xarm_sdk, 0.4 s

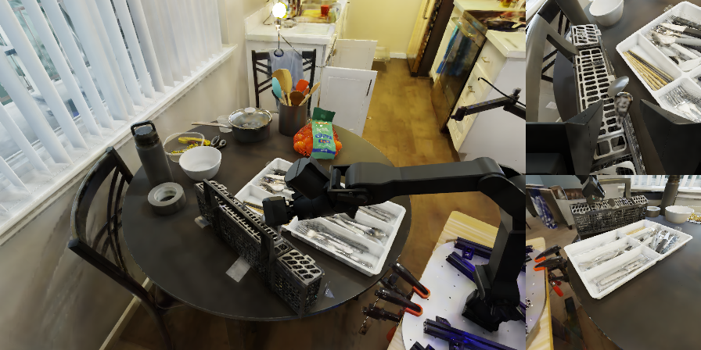R 467 173 201, 70 -3 -71, -35 -88 -31, 42. Camera 191 550 721, 51 -56 -65, -75 -66 -2
arm.set_servo_cartesian([467.1, 173.1, 201.4, -156.2, -38.7, -37.4])
arm.set_gripper_position(418)

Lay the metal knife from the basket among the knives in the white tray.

arm.set_servo_cartesian([472.7, 172.5, 196.3, -156.2, -38.8, -37.7])
arm.set_gripper_position(421)
